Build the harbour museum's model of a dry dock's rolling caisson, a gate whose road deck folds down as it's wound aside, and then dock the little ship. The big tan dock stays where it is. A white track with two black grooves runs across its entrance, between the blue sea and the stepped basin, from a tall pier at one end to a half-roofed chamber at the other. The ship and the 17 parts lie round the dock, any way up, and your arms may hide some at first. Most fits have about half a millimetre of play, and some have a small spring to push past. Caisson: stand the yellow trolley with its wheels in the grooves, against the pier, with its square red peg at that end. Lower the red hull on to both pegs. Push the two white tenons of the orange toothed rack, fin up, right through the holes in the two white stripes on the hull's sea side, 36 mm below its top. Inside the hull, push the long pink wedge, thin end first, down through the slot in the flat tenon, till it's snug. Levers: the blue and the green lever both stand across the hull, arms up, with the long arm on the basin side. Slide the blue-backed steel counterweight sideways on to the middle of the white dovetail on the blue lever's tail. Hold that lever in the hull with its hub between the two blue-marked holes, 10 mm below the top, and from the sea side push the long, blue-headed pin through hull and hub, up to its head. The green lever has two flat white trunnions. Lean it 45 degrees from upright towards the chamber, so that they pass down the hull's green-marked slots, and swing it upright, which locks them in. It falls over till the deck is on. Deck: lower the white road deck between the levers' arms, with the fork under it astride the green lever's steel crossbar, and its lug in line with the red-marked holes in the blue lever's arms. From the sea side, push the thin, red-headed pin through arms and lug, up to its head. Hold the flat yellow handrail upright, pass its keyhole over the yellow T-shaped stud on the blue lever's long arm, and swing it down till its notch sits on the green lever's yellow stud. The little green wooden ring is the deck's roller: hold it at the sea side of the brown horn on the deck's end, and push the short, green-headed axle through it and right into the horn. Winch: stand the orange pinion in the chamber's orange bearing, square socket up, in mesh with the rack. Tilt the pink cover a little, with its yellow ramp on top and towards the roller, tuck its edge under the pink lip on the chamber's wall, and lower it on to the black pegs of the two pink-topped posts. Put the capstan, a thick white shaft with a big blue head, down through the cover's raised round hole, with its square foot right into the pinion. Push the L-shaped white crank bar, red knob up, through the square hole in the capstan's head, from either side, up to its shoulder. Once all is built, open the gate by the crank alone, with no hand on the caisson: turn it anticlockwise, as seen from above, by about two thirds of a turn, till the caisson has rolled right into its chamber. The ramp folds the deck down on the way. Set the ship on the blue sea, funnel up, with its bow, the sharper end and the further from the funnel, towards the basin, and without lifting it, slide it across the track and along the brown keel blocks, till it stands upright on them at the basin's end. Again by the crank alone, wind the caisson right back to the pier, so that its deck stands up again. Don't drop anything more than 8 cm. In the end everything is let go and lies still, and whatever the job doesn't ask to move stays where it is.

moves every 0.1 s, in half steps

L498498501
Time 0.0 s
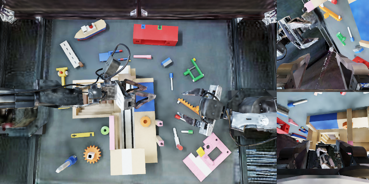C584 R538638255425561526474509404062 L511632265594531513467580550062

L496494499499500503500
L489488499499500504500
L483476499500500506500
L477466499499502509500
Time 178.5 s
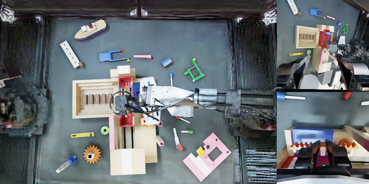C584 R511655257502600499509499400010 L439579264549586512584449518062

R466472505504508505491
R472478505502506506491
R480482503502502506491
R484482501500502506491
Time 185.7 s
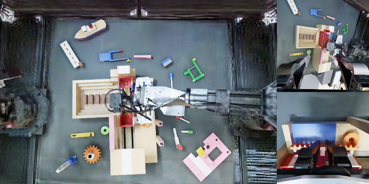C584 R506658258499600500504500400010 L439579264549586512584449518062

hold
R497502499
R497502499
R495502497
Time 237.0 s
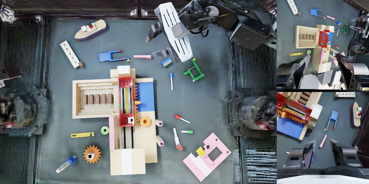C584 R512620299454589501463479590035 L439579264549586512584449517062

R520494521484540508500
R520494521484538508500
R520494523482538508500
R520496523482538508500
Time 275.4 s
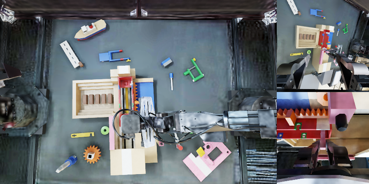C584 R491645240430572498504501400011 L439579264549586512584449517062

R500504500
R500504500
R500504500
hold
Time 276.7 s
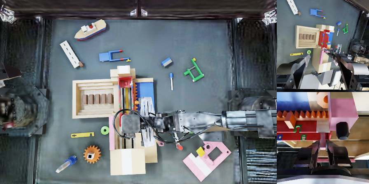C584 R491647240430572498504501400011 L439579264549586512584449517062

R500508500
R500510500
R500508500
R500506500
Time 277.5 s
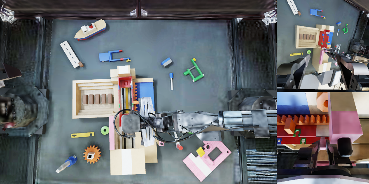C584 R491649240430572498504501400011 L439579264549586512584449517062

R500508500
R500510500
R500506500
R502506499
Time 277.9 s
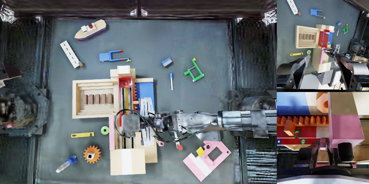C584 R491650240430571498504501400011 L439579264549586512584449517062

R502506499
hold
R500506500
R501506502
R502504499
R502504499
R502504499
R502506499
R502504499
R502506499
R502504499
R502504499
hold
R502504499
hold
R502504499
R500506500
R498506501
R500508500
R498506501
R500508500
R500508500
R500508500
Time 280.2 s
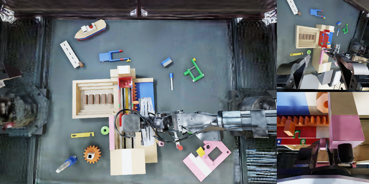C584 R491650240430571498504501400011 L439579264549586512584449517062

R500508500
R500508500
R500508500
R500506500
R500508500
R500506500
R500508500
R500506500
R500508500
R500506500
R500508500
R500506500
R500508500
R500508500
R500506500
R500508500
R500506500
R500508500
R500506500
R500508500
R500504500500500500514
R500500500500500500507
hold
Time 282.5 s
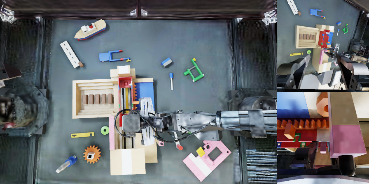C584 R491652240431572498504501400019 L439579264549586512584449517062

R497490499
R496488499
R496488501
R496486499
R496486499
R496486499
R496486499
R496486499
R496486499
R496488499
R496490499
R496488499
R496490499
R496490499
R496490499
R496490499
R496490499
R496490499
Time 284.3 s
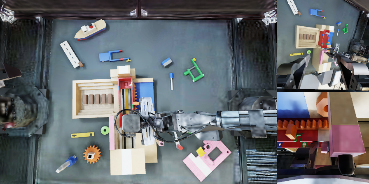C584 R491652240431572498504501400018 L439579264549586512584449517062

R497492499
R496494499
R496494501
R496496501
R497496499
R497496499
R497496499
R496496501
R497496499
R497496499
R496496501
R497496499
R497496499
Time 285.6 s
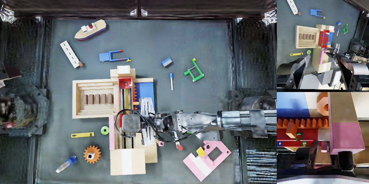C584 R491651240430572498504501400018 L439579264549586512584449517062

R506488500500500500540
R516478499500500500540
R525474500500500500529
R530478501499500498510
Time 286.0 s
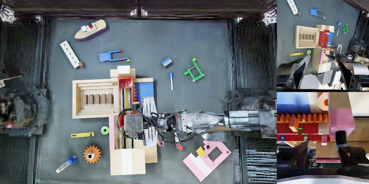C584 R493646241429571498504501400059 L439579264549586512584449517062

R525472500
R521464499
R522468522496508489500
R521474544495516479500
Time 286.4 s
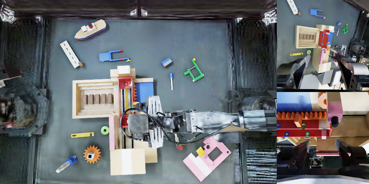C584 R497640242432574498503500400060 L439579264549586512584449517062

R522490564493522473500
R526502578490528470500
R531512578487530468500
R534518575487530467500
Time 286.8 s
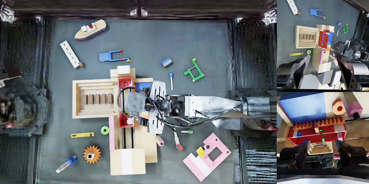C584 R502640254447584503487496401060 L439579264549586512584449517062

R536522570487528467500
R539526567486528465500
R543524564486528465500
R546522563484528465500
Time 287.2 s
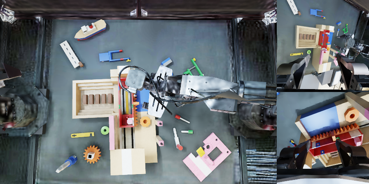C584 R509642265465594504470493405060 L439579264549586512584449517062

R551518557484528465500
R555514556482530466500
R555510551482528466500
R556508549482528466500
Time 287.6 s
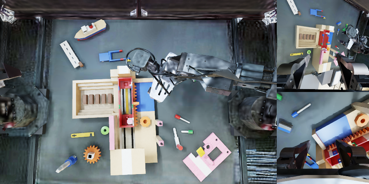C584 R519643274484599499453492412060 L439579264549586512584449517062

R558504546480528467500
R559500544478528467500
R560494539478528467500
R563492536478528467500
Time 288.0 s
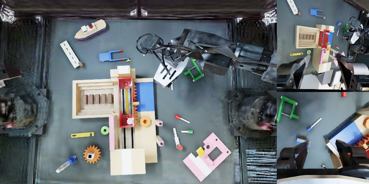C584 R529641281502599489438493422060 L439579264549586512584449517062

R563490531478526467500
R563486531477526468500
R563480530475526468500
R562476528475526468500
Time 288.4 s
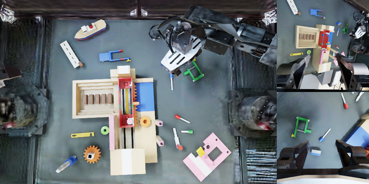C584 R538637286515596478427495431060 L439579264549586512584449517062

R549486534475526468500
R535496541473524469500
R503524546480518477500
R478546547487512485500
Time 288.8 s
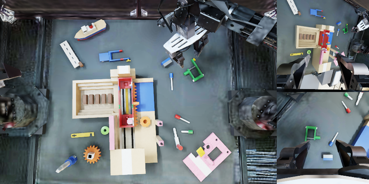C584 R544637294526589462418500443060 L439579264549586512584449517062

R464556544490508491500
R461562536492504494500
R460566532494502496500
R465560527
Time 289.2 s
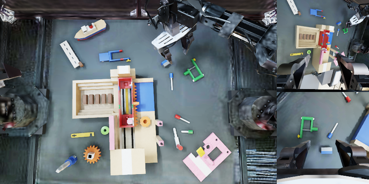C584 R537647300528587459417501444060 L439579264549586512584449517062

R467560526
R468560523
R474550517
R480542511
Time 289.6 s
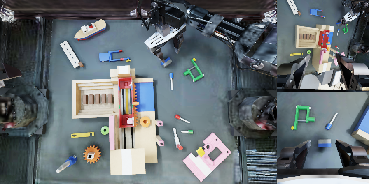C584 R532655303528587459417501445060 L439579264549586512584449517062

R484538508
R485536505
R490526501
R493524498
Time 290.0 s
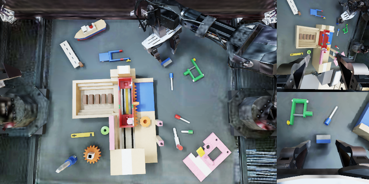C584 R530661305528587459417501445060 L439579264549586512584449517062

R495522497
R497522497
R496522495
R498516494
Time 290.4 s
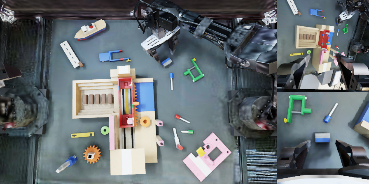C584 R529664305528587459417501445060 L439579264549586512584449517062

R502516493
R505516490
R507514489
R507512489
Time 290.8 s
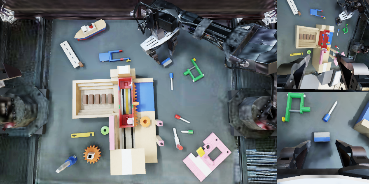C584 R528665305527587460416500445060 L439579264549586512584449517062

R508510491
R508508491
R508508491
R508510491
R508510491
R508508491
R506506492
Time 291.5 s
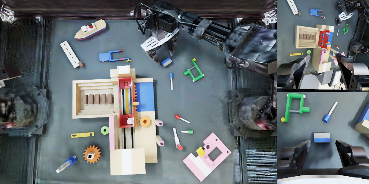C584 R529666305528587459416501445060 L439579264549586512584449517062

R504504494
R501502497
R501502497
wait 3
R504508492
R506518487
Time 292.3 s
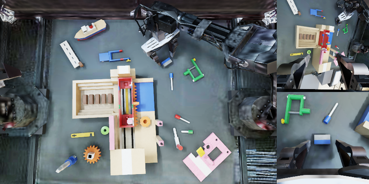C584 R530667303529586458416501445060 L439579264549586512584449517062

R508522487
R505518490
R504512494
R504510494
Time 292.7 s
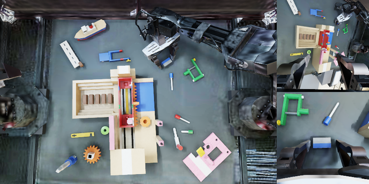C584 R531671302529586458416501445060 L439579264549586512584449517062

R504510494
R503506495
R501504497
R501502497
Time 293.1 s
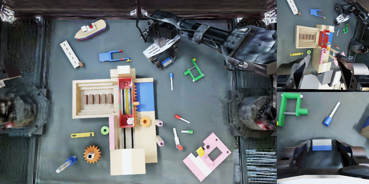C584 R532673301529586457416501446060 L439579264549586512584449517062

hold
R499500498
hold
R500496500
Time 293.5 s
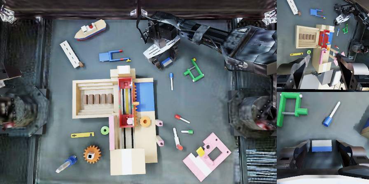C584 R532674300529586458416501446060 L439579264549586512584449517062

R499494503
R498494501
R498494501
R501494502
R498494501
R498494501
R498494501
R499494503
R499494503
R498494501
R498494501
R499494503
R501494502
R498494501
R498494501
R501494502
R498494501
R498494501
R499494503
R501494502
R498494501
R498494501
R499494503
R501494502
R499494503
R501494502
R498494501
R501496502
R498494501
R498492501
R499490503503498503500
R499492503
R497490503
R496490501
R497490503
R497490503
R497490503
R497490503
R498490501
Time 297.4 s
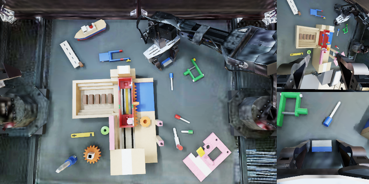C584 R532674300529586458417501445060 L439579264549586512584449517062

R498492501
R499494503
R501494502
R499494503
R499494503
R499494503
R499494503
R499494503
R499496503
R499496503
R499496503
R501498502
R501500502500500500500
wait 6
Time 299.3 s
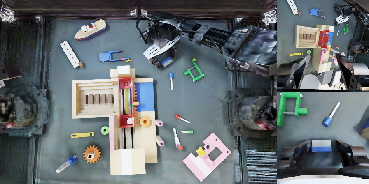C584 R532674300529586459417501445060 L439579264549586512584449517062

R501500502500500500460
R501500502500500500460
R500500500500500500460
R500500500498500501461
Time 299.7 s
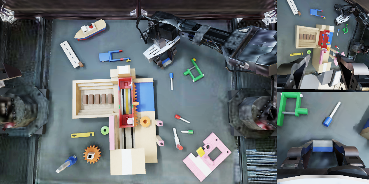C584 R532674300529586459417501444040 L439579264549586512584449517062

R500500500500500500461
R500500500500500500461
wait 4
R500482500
R500464500
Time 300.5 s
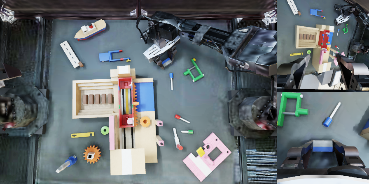C584 R532673300529586458417501444040 L439579264549586512584449517062

R500450500
R498442501
R501430497
R509420497
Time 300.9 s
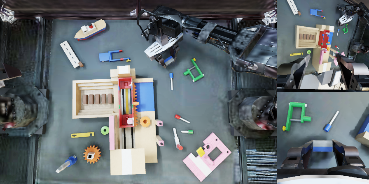C584 R533664299530586458418501443040 L439579264549586512584449517062

R518408492
R527404485
R535404480
R542406480
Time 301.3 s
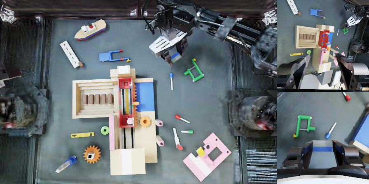C584 R536647297529587459418500443040 L439579264549586512584449517062

R545408477
R546410474
R550414473
R551418470499504496490
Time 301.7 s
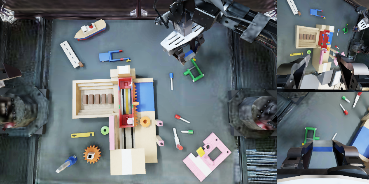C584 R544631292528587460418500443040 L439579264549586512584449517062

R556426473503510491490
R557434475506516485490
R545464489510520480490
R532488500511522477490
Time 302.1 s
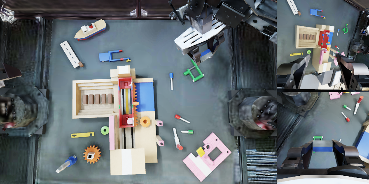C584 R552621289531587461413510451040 L439579264549586512584449517062

R518512511513524477490
R511522515513524477490
R506530519515524476490
R504536520515522476490
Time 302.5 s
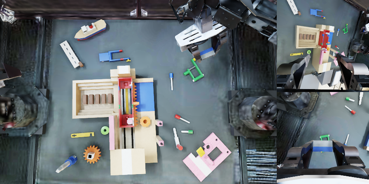C584 R553622291535587465409522464040 L439579264549586512584449517062

R503538520514522474490
R502540518514522474490
R502540518515522476490
R502538518517522475490
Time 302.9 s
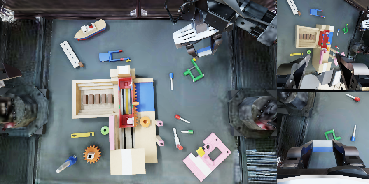C584 R554627295542585469409538482040 L439579264549586512584449517062

R503536520519522475490
R503538520519520475490
R501528515511512484490
R500526513510512486490
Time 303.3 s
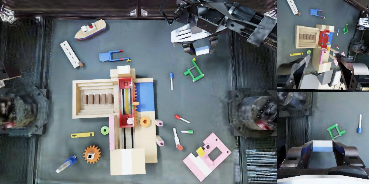C584 R555631298548583473413549496040 L439579264549586512584449517062

R500526513512512485490
R501526515513514483490
R501520510508508487490
R499520509509508489490
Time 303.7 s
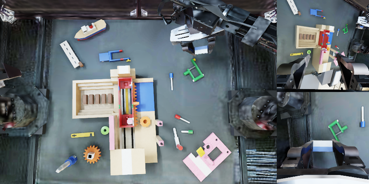C584 R555633299551582475416554504040 L439579264549586512584449517062

R500520513511510488490
R500522513513512487490
R500520513511510488490
R501518508507506489490
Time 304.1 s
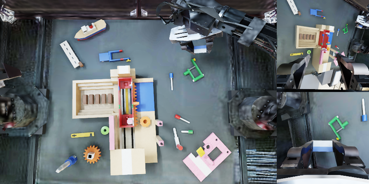C584 R556635301554581477419557513040 L439579264549586512584449517062

R499514504502502493490
R497510503
R499510503
R499510503
R499510503
R499508503
R499508503
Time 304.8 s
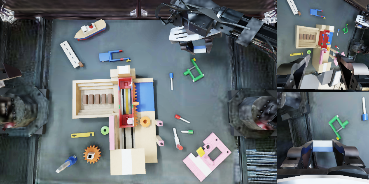C584 R556636301554581477420558513040 L439579264549586512584449517062

R499506503
R499506503
R499506503
R499504503
R499504503
R496504501
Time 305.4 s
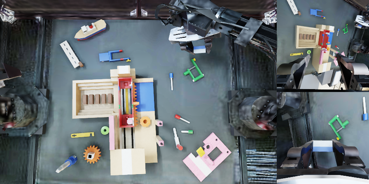C584 R556636301555580477420559513040 L439579264549586512584449517062

R496502501
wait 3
R501510508510508492490
R503518516519514487490
R503522520522518484490
R503524520524518484490
